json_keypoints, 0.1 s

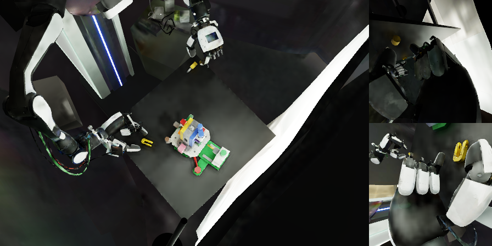R 381 -196 42, 64 29 -71, 42 -91 1, 45, tips 36 109 71, 39 38 77, 22 74 5, 36 74 -9, 47 74 -25. L 294 197 43, 0 -80 -60, 100 1 -1, 31, tips 43 -101 76, 42 -42 78, 28 -73 16, 41 -70 3, 56 -67 -11. Camera 691 -271 1244, -19 19 -96, 70 71 0
{"right": {"points": [303.8, -230.3, 127.6, 367.6, -166.4, 42.1, 394.7, -225.7, 42.9], "thumb": [35.7, 108.6, 70.6], "index": [39.2, 38.4, 77.0], "middle": [21.7, 74.2, 4.8], "ring": [36.2, 73.7, -9.3], "little": [47.1, 74.0, -25.0]}, "left": {"points": [293.7, 292.5, 115.1, 319.3, 197.0, 42.3, 267.9, 196.7, 42.9], "thumb": [43.1, -101.3, 75.7], "index": [42.4, -42.2, 77.5], "middle": [27.9, -72.7, 16.4], "ring": [41.3, -70.2, 2.7], "little": [55.7, -67.4, -11.5]}}

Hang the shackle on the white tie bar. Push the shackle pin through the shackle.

{"right": {"points": [302.9, -229.1, 124.5, 367.2, -165.8, 39.6, 393.2, -221.9, 40.0], "thumb": [35.6, 108.9, 70.6], "index": [39.2, 38.2, 77.0]}, "left": {"points": [293.9, 292.5, 115.0, 322.1, 197.0, 42.2, 264.9, 196.7, 42.9], "thumb": [43.1, -100.4, 75.6], "index": [42.4, -42.6, 77.4]}}
